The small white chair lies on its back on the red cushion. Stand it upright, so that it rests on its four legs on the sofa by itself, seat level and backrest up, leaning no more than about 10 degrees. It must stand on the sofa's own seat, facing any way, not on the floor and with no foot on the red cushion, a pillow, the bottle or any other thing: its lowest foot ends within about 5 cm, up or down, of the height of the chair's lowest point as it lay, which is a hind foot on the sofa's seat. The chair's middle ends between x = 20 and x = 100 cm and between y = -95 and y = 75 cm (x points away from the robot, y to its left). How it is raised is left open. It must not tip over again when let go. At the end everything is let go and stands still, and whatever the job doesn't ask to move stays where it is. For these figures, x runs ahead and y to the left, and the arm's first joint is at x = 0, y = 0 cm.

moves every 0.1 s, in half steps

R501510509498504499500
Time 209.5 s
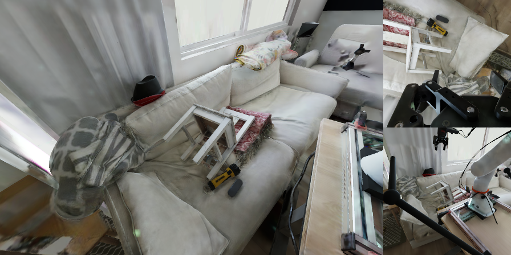C543 R538499321482598501459493409088e664441277

R503520520498508499500
R507542545494518500500
R509562567492526499500
R514590597487540500500
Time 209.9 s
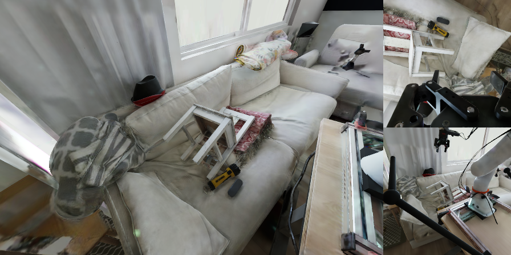C543 R539505327483598499452491413088e661440277

R517612615484548498500
R519628628479556499500
R519636635477560498500
R516638636477564498500
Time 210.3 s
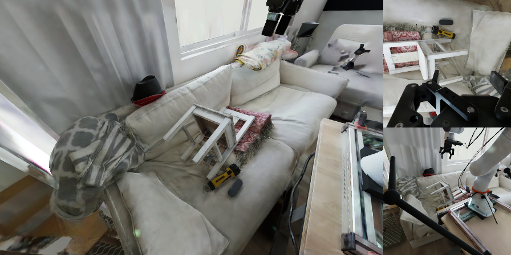C543 R544524346484599495431485429088e653437282

R514638637475566497500
R512638636475568497500
R509638638475570497500
R508636641475570497500
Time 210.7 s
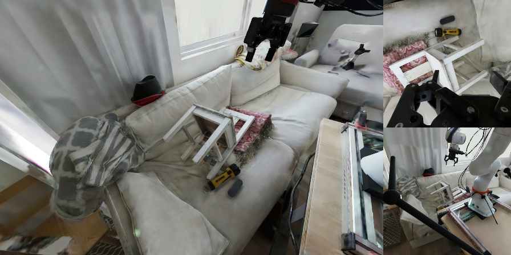C543 R548545366483598489411480458088e638435294

R505634644475570497500
R503634650475568497500
R501636654475568497500
R502638656476568495500
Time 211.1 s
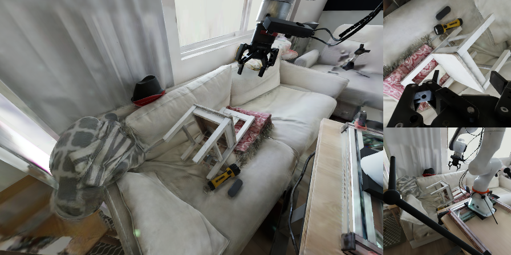C543 R552565386479596484403478493088e623438312

R502640658476568495500
R500642658476566495500
R500646658478564496500
R495656647480562497500
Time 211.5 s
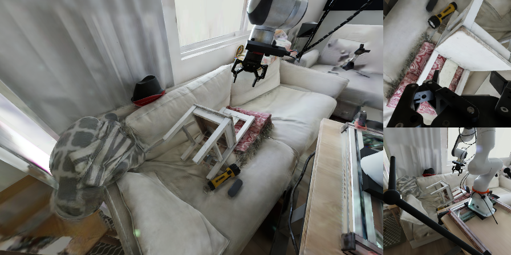C543 R555585406476595480406482528088e609450333

R493664636480558497500
R482678608482552498500
R472688588484548498500
R462696558485542499500
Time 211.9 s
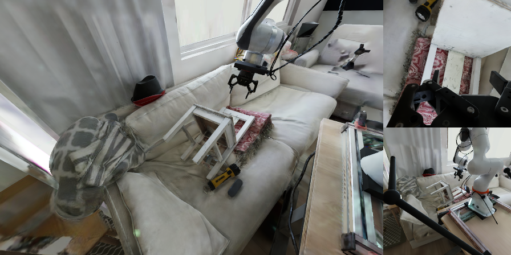C543 R556611420473594478415488552088e601469350

R454700538489538500500
R451698524491534501500
R451694518490532503500
R453672517492528504500
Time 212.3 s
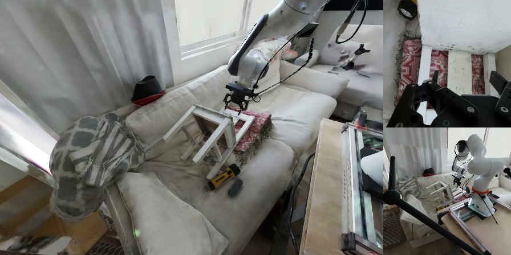C543 R552640419471593476424493565088e595490359

R459650519494526504500
R464616523497522503500
R468588524499518504500
R472562524499516504500
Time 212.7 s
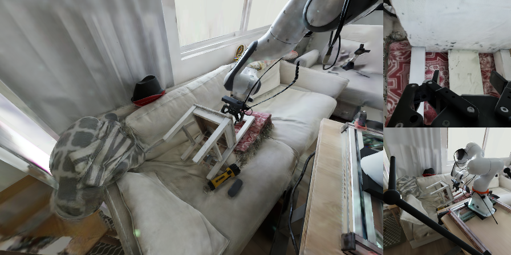C543 R550658419470592476429495570088e593506362

R475546523499514504500
R480528520501512504500
R482514519501508504500
R486506516501508504500
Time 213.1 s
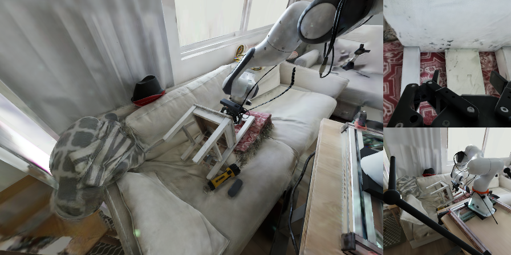C543 R548663420470592477431495572088e592513363

R486500514501506504500
R490498511501506504500
R490498509499506504500
R490500509499506504500
R490500509499506504500
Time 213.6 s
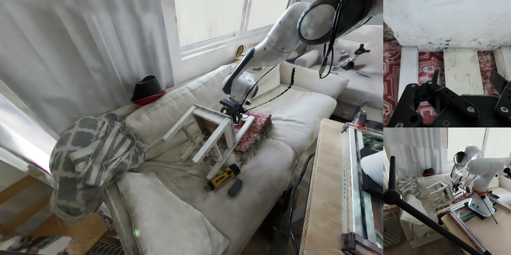C543 R548663421469592477431495573088e592513363

R491500507499506504500
R491500507499506504500
R491498507499506504500
R491498507499506504500
R491498507499506504500
R492498505499506504500
R492498505499506504500
R492500505
R493500506
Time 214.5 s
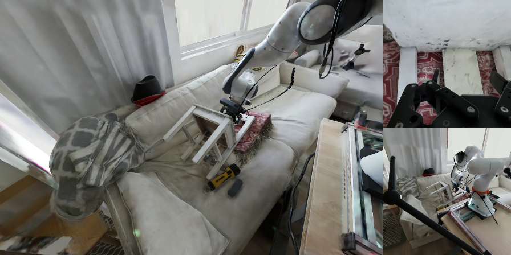C543 R547664421468592477432495573088e593514363

R494500504
R494500504
R494500504
R494500504
R494500504
R494500504
R494500504
R497500503
hold
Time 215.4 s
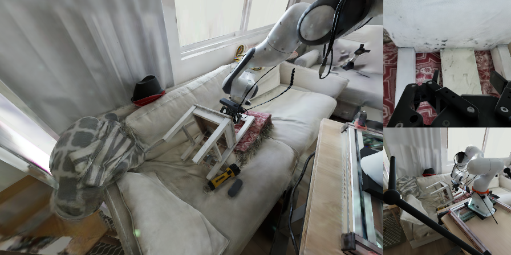C543 R547664422467592478433494574088e593514363

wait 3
R495506496
R494514493
R488532487502500501500
R483546481
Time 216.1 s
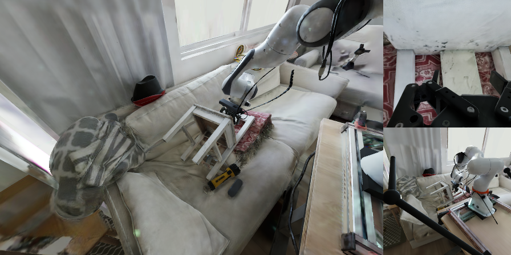C543 R546665421467592477434494575088e593515363

R485560482
R487570484506498500500
R492564493506498500500
R494554500506498500500
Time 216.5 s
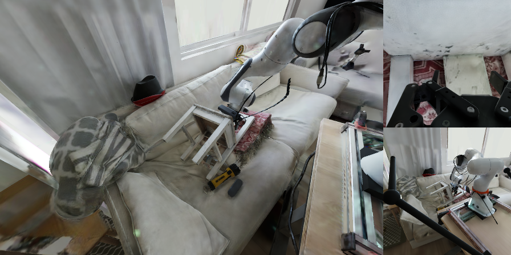C543 R544674417466591478434494575088e593523363

R492536510506498500500
R489520517
R485510522
R484506522
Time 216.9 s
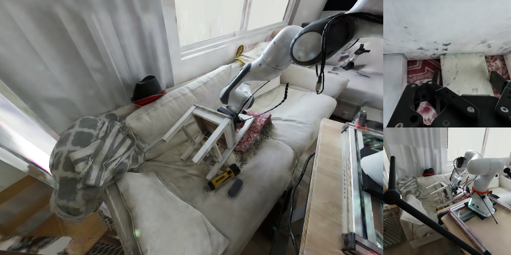C543 R543677418466592479434492575088e593527362

R487506517501496496500
R490506509498496495500
R497512508495492492500
R502516505492490486500
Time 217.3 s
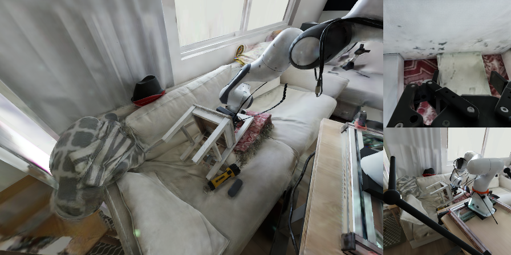C543 R541678419465591477435494575088e593530362

R507520505491488484500
R509524503490486481500
R512524502490486481500
R514526503492488482500
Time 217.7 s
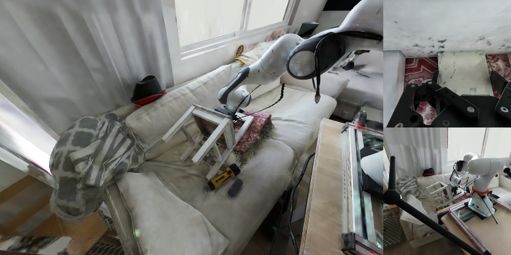C543 R542680419471591471432502573088e593536360

R516526502491488484500
R515520501494490487500
R513514500498490489500
R513512500500492489500
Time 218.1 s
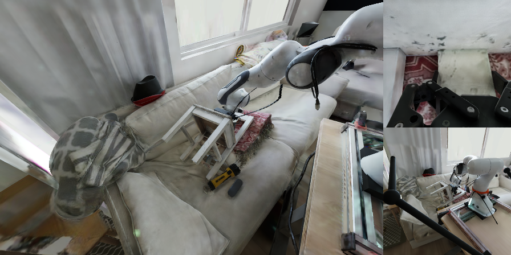C543 R542682419474591467431507572088e594541359

R513512500502492490500
R513510500503492492500
R513510500503492492500
R513510500503492492500
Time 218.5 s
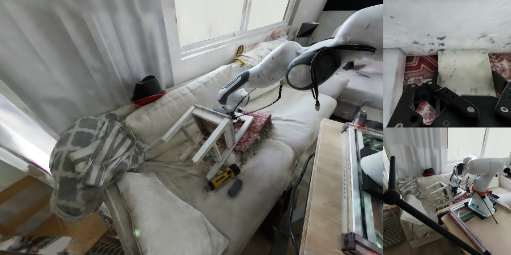C543 R542682419474591466431507572088e594542359

R513510500503492492500
R513510500503494492500
R513510500503494492500
R515510501503494492500
R515510501503494492500
R515510501503494492500
R515510501503494492460
R515510501503494492460
R512510502503494492460
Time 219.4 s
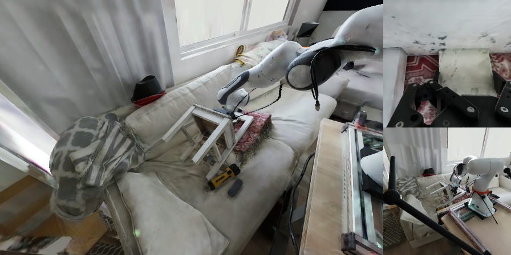C543 R542681419475591466431508572086e594542359

R512510502503494492460
R512512502505494493460
R512512502505494493460
R512510502505494493490
R512510502505494493490
R512510502505494493490
R512510502505494493490
R509502499505494493490
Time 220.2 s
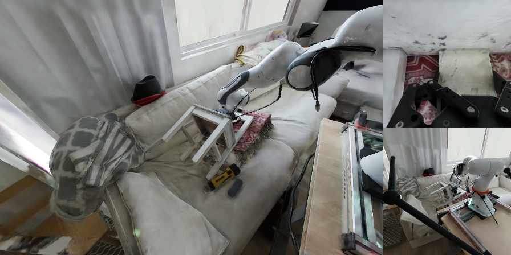C543 R542682419475591466430508571086e594542359

R505492498505494491490
R496470492505492491490
R486448486507492492490
R472412477508492490490
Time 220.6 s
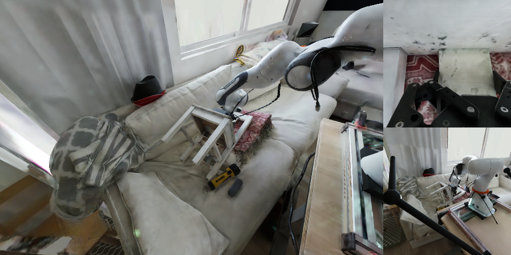C543 R542681419478592468429508570086e593542358

R461380467508494490490
R448350451507496488490
R457362450501498492490
R454350440499500491490
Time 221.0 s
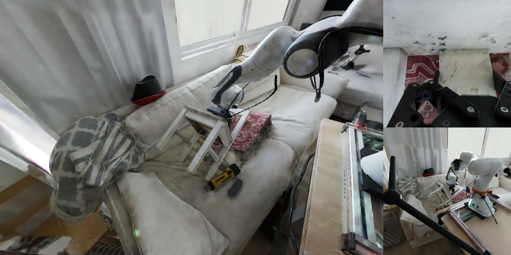C543 R535672418484595475427506568086e584529356

R453346432499502491490
R471372440498504493490
R462366431501504492490
R454358423501502492490
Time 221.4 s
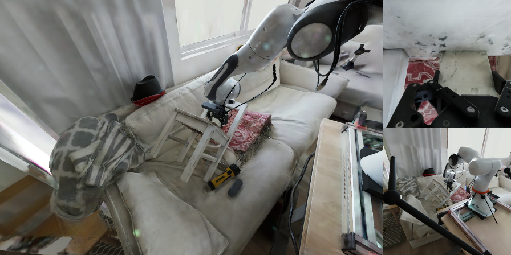C543 R527658413489597478427507568086e577514350

R467380434500502494490
R457370427501502492490
R464356429500504494490
R469336433503504492490
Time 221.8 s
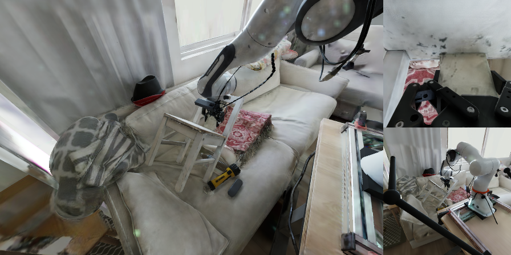C543 R521648407493598481426508567085e573505344

R483360447499504496490
R500344460499504496490
R515332469498506495490
R523358477497506497490
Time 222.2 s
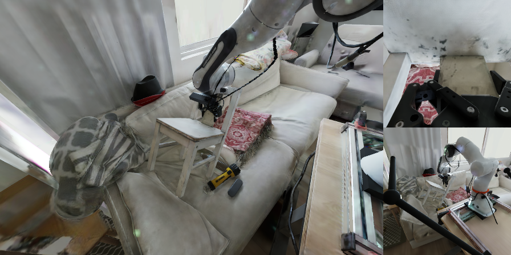C543 R517632404498599487427507568085e570493337

R522338476494504500490
R514364467490502503490
R517342466491502501490
R530328475491502501490
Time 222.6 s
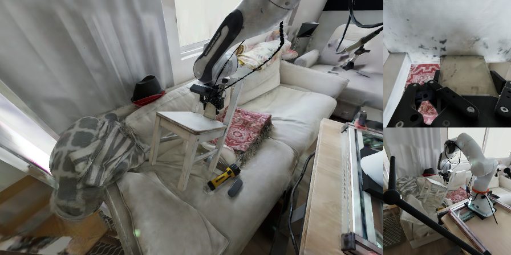C543 R519621407500600490427507568085e572484334

R525350473491502501490
R537338480490500503490
R551334489493500502490
R543360482492500504490
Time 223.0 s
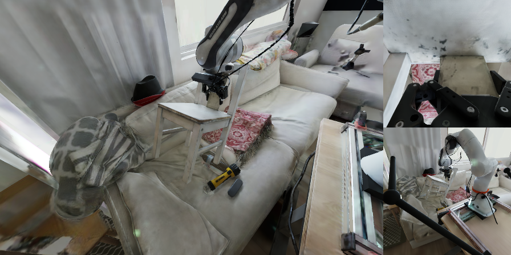C543 R524607411504600493427507568085e576476331

R552350487492500504490
R557344489492500504490
R544366480492500504490
R550356484492500504490
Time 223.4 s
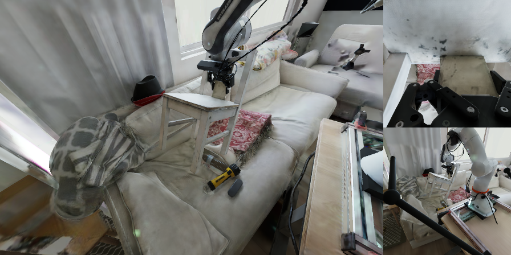C543 R532595416507600496427508568085e580469330

R562358493494500504490
R579356506495498502490
R587372513497498503490
R587392513496498505490
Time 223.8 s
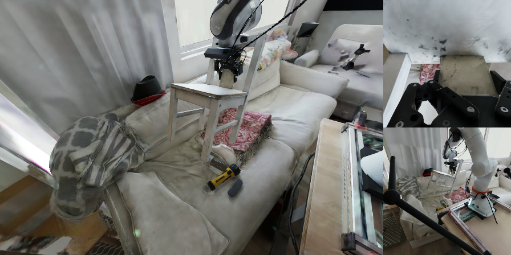C543 R543583424511599500428508569085e585463329

R580410508493496506490
R576422507493494508490
R573428510493494508490
R572428514495492509490
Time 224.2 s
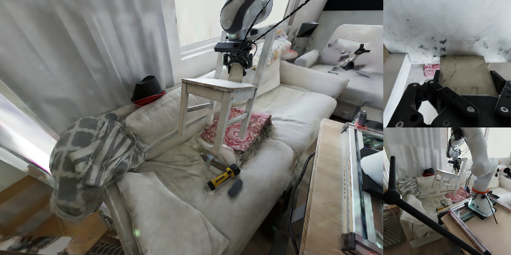C543 R556580431514599502428509569085e588461331

R570426517497492509490
R570426519497492509490
R567426520498492510490
R566428522498492510490
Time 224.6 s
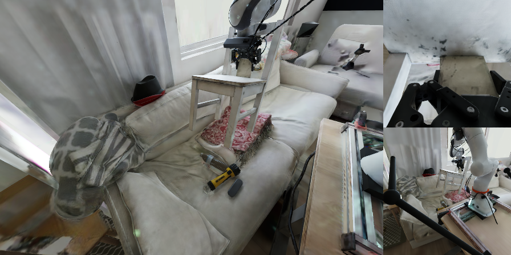C543 R569577439517598504428510569085e591460333

R568428525500492511490
R565430526500492511490
R566430530500492511490
R566430530501490509490
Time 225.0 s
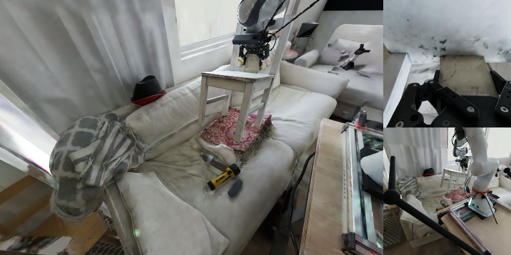C543 R581575446519598506428510569085e594460336

R564428534501490509490
R563428536503490510490
R562426540503490510490
R561428542503492510490
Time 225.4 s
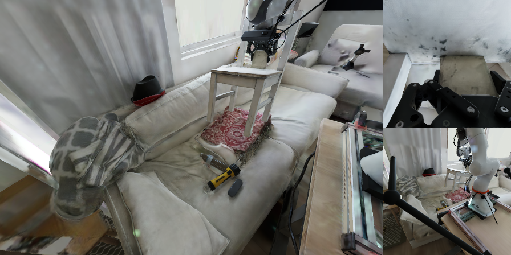C543 R593572453520598509428509568085e597460338

R563428544504492508490
R559432543504492508490
R551436540504490508490
R534442529502490507490
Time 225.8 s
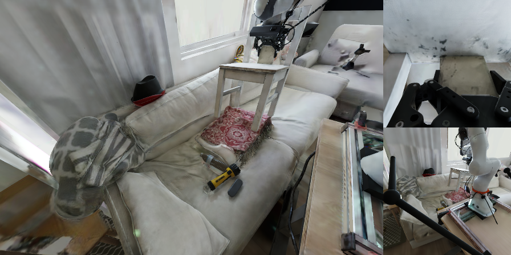C543 R602569459521597511427508568085e600460341

R526446527502490507490
R519448524500492506490
R515450523502492507490
R514450520502492507490
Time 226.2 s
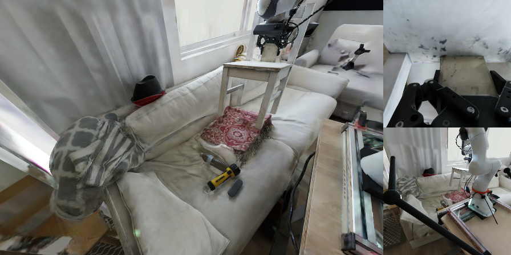C543 R608568463521597513427507568085e602460343

R511450517500492506490
R508450514500492506490
R507450511500492506490
R507450511500492506490
